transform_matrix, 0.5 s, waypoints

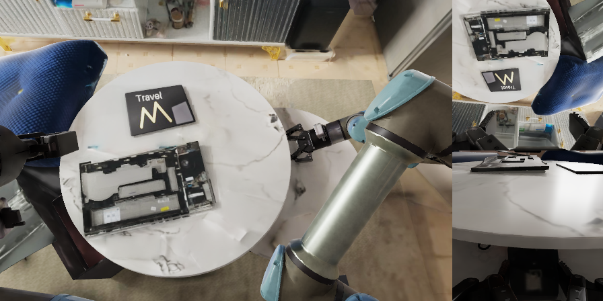R 510 -272 18, -3 88 -47, 100 3 0, 59. L 373 288 610, 50 0 -87, 1 100 1, 88. Camera 146 67 1070, 35 -13 -93, -17 -98 7
right matrix: -0.017 1.000 -0.026 0.510 0.465 0.031 0.885 -0.272 0.885 0.003 -0.465 0.018; gripper: 0.059
left matrix: -0.868 0.014 0.497 0.373 0.018 1.000 0.004 0.288 -0.496 0.012 -0.868 0.610; gripper: 0.088

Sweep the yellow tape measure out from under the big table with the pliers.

right matrix: -0.019 0.999 -0.028 0.494 0.464 0.034 0.885 -0.243 0.886 0.004 -0.464 0.019; gripper: 0.019
